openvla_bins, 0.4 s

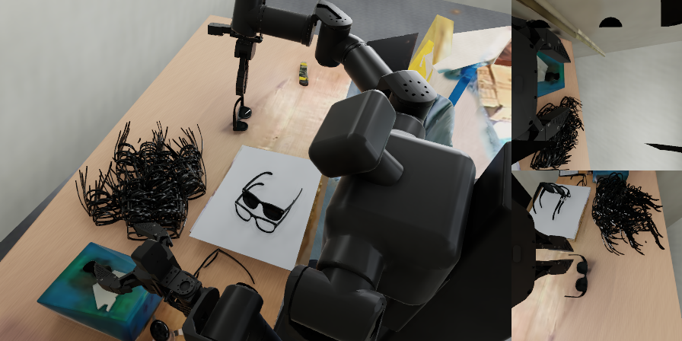R -51 -274 1298, -13 82 56, 19 -53 82, 21. L -316 164 834, -82 -24 52, 54 -63 56, 108. Camera 1008, 1 -64 -77

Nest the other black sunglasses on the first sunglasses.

126 134 131 129 127 129 60 128 128 128 128 128 128 255
